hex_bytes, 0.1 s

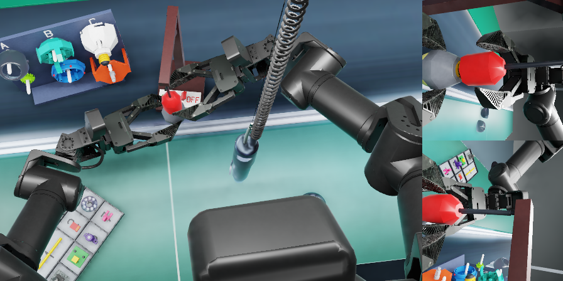R -91 992 386, -89 34 -29, -31 0 95, 58. L -83 1051 384, 89 17 42, 43 2 -90, 54. Camera 1217, 0 96 29, 100 0 0

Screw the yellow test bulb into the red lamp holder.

7F98098008157FF80A7787F58177FF70C80782191A
